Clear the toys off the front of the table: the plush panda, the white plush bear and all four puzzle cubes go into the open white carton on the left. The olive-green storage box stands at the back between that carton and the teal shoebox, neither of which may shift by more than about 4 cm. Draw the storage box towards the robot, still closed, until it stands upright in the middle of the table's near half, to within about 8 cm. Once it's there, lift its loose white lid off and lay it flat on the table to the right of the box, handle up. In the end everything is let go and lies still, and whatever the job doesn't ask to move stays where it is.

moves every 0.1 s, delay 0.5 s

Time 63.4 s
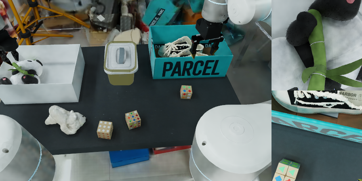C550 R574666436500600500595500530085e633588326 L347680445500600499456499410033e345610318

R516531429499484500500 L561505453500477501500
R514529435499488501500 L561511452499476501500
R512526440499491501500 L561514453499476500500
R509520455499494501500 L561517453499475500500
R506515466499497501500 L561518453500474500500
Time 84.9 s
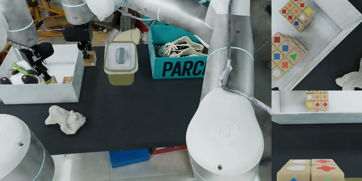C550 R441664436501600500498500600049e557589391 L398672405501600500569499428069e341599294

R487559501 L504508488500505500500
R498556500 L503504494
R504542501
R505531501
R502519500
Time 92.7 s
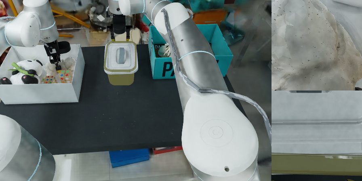C550 R475693502500600500400500496063e531599393 L393705460500600500531500405070e357611342

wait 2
R500500493 L500499500500500500515
R500500487 L500499500500500500515
R497499479 L500488500500500500512
R496498475 L500477500
R495498467500497501500 L496453499
R494498461500497501500 L492438497
R494499452499497502500 L484428496
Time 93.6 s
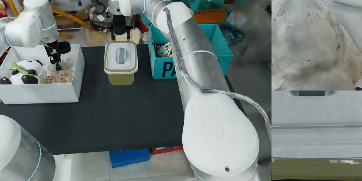C550 R476693501501600500400501496063e534598393 L393706460500600500530500405076e357610342

R495499447499497502500 L479427494
R497499445 L477433493
R496498444 L478440493
R495498444500497501500 L484456495
R495498445500497501500 L489468497
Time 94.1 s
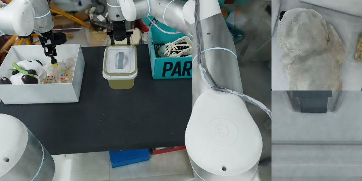C550 R476694487501600500400501496063e551593392 L391688458500600499530499405083e355602340

R496498445500497500500 L495484498
R496498445 L498494499
R496498446500497501500 L499499498
R498498446500497501500
R499498455
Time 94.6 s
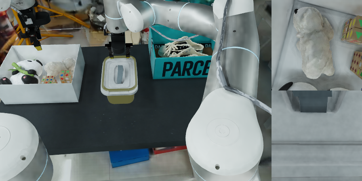C550 R476694462501600500400501495063e569587387 L382661455500600500530500405083e353589333

R497498462
R497498473
R497498480
R498492493
R498486503
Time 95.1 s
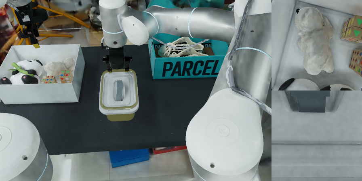C550 R476694437501600500400501493063e580584383 L381658454500600500530500405083e353587332

R498479505
R498476504
R498463497
R497452492
R495449489
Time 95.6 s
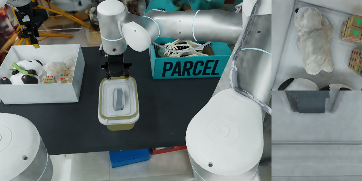C550 R476693427501600500400501492063e585583381 L381658454500600500530500405083e353587332

R496454488
R497466490
R497474493
R499486496
R499494498
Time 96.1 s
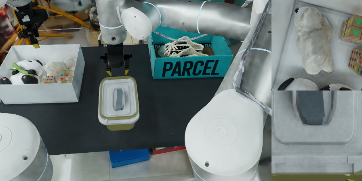C550 R476678426501600499400501492063e588580378 L381658454500600500530500405083e353587332

hold
hold
hold
hold
hold
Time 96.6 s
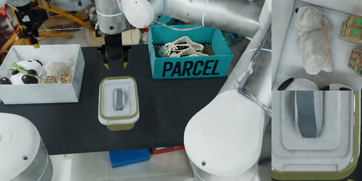C550 R476665422500600500400500492063e591577375 L381658454500600500530500405083e353587332

R501502491500499500487
R502505482500500500487
R505511463500500500492
R508515450
R508518448
R507519454
R505520470
R504521482
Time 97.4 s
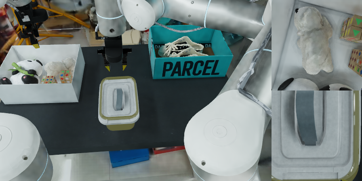C550 R476666418500600500400500493052e593577374 L381658454500600500530500405083e353587332

R502520492
R501520496
R500516498
R501513500
R500507501
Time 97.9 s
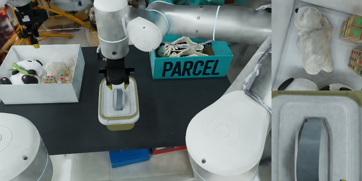C550 R479674399500600500400500492051e599578370 L381658454500600500530500405083e353587332

R500503501
hold
hold
hold
hold
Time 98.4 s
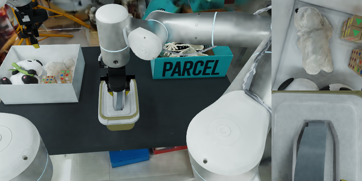C550 R479682397500600500400500491051e598579371 L381658454500600500530500405083e353587332

hold
R500500500500501500460
R500500500500501500460
R500500500500500500463
R500500500500500500475
R500500500500500500475
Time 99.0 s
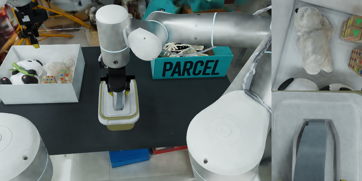C550 R479682397500600500400500492051e598580371 L381658454500600500530500405083e353587332

R500500500500500500475
R500489500
R500478500
R502465501
R507460501
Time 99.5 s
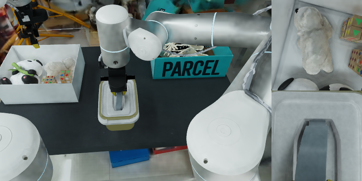C550 R479682397500600500400500492026e598579371 L381658454500600500530500405083e353587332

R527465504
R545473505
R563485506
R570493506
R573507505
R572518504
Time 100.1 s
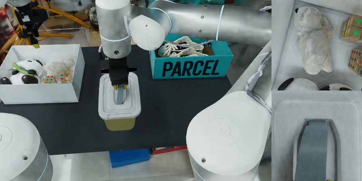C550 R483670397501600499400501491026e603578366 L381658454500600500530500405083e353587332

R561537501
R551550500
R536563496
R525569497
R514565495
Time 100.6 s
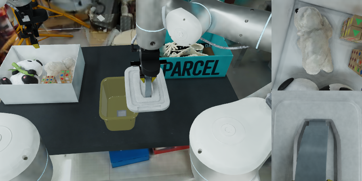C550 R513666402500600501400500490026e623579344 L381658454500600500530500405083e353587332

R508558494
R503543495
R502532496
R501520498
R501514499
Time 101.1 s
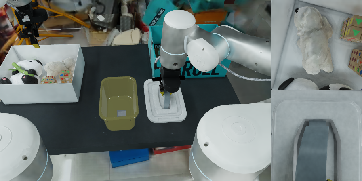C550 R532692404500600502400500492026e632591332 L381658454500600500530500405083e353587332

R500507499
R500502499
hold
hold
R499499500500500500518
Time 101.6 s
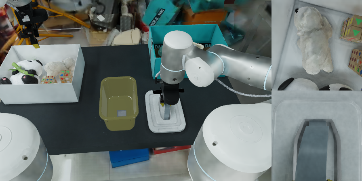C550 R533709403500600500400500492026e632600335 L381658454500600500530500405083e353587332

R499499500500500500518
R500489500500500500515
R500480500
R503460501
R505446501
R507443504
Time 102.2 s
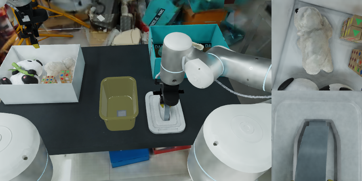C550 R533710403500600500400500492034e632600335 L381658454500600500530500405083e353587332

R507448504
R506462503
R504472503
R503486500
R501494500
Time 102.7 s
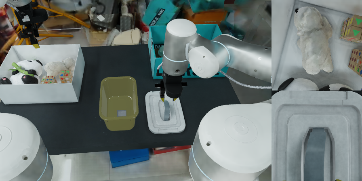C550 R535695402500600499400500492042e632592331 L381658454500600500530500405083e353587332

hold
hold
hold
hold
hold
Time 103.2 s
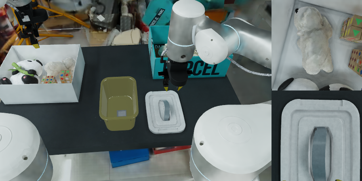C550 R537681404500600500400500492042e633585326 L381658454500600500530500405083e353587332

hold
hold
hold
hold
hold
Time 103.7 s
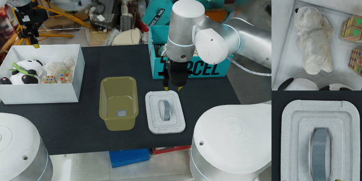C550 R537680403500600500400500492042e633585326 L381658454500600500530500405083e353587332

hold
hold
hold
hold
hold
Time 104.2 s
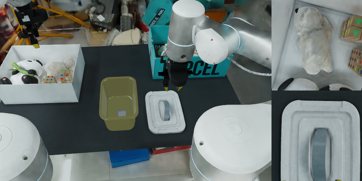C550 R537680403500600500400500492042e633585326 L381658454500600500530500405083e353587332

hold
hold
hold
hold
hold
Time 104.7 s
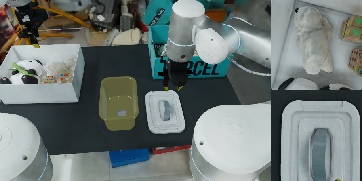C550 R537680403500600500400500492042e633585326 L381658454500600500530500405083e353587332

done
